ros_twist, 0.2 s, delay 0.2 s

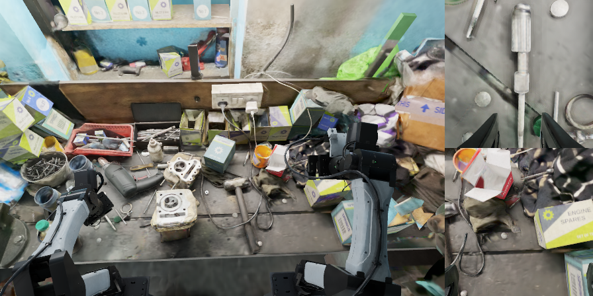R 276 -352 306, 49 1 -87, -1 -100 -1, 98. L 244 394 74, 22 22 -95, 68 -73 -1, 32. Camera -98 -24 965, 57 -3 -82, -3 -100 1

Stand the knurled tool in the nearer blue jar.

right_twist: {linear: {x: 0.000, y: 0.000, z: 0.000}, angular: {x: 0.00, y: 0.00, z: 0.00}}
right_gripper: {position: 0.098}
left_twist: {linear: {x: 0.004, y: -0.001, z: -0.060}, angular: {x: -0.09, y: -0.06, z: -0.03}}
left_gripper: {position: 0.032}
